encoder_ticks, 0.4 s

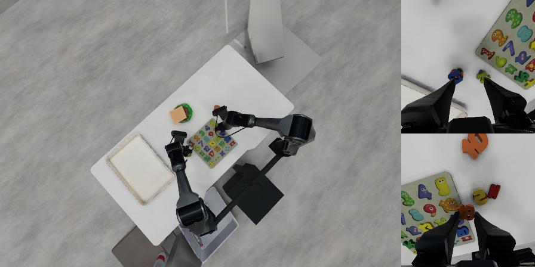R joints 30 110 -69 -1 55 49, 305 -129 44, -1 0 -100, -31 -95 0, 29. L joints -23 117 -85 1 61 29, 376 158 66, 2 1 -100, -77 -64 -2, 59. Camera 290 79 943, 9 -8 -99, -66 -75 0
2385,3298,1260,2035,2670,2602,29,1784,3380,1079,2058,2743,2382,59

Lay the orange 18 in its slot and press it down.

2511,3301,1247,2035,2675,2601,25,1837,3413,1025,2046,2767,2391,60
